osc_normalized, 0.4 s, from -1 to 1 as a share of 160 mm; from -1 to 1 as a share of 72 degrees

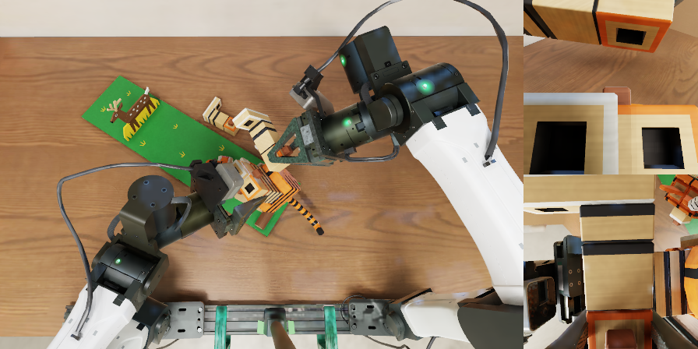R 259 0 306, -11 79 -60, 23 -57 -79, 31. L 232 49 240, 50 -81 -30, -83 -55 10, 63. Camera 65 33 784, 33 -1 -95, -1 -100 0

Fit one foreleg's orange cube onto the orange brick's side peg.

[0.001, 0.004, 0.004, 0.001, -0.003, 0.000, 1.00, -0.002, -0.001, -0.003, -0.002, 0.000, -0.001, 0.51]
